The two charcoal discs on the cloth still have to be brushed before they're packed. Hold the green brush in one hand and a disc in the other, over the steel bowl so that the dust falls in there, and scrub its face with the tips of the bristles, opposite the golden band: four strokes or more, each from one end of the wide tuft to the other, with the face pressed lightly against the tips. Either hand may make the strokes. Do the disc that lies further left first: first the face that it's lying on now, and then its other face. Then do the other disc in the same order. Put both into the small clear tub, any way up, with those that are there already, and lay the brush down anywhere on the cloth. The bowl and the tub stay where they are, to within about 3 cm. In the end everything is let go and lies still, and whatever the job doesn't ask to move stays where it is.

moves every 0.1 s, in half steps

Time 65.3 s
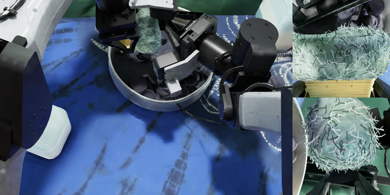C566 R520637351428512568485401501030 L505642344525597498507496400068

R499500386498490500490 L500498506
R497502408498490500490 L498500506
R509506439490492505490 L498500504
R525510458481496508490 L496500504
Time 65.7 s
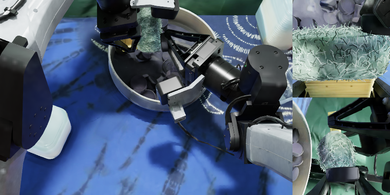C566 R522635339428511568485401501030 L506642344526597499506497400068

R544514470458506521490 L494500502
R556510475442516531490 L492500503
R555506480423530546490 L468508503500488504490
R549500484414540557490 L444516500502478504490
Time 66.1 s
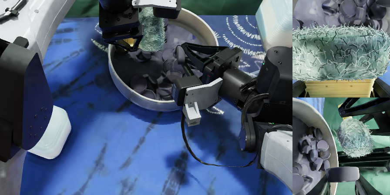C566 R530641334432528568503409540030 L507642345527596501506499400068

R550492494411554561490 L401534490500452504490
R556492500407566562490 L358548485498426506490
R560496503407574562490 L336562485496396504490
R563496505410580559490 L336574481496376500490
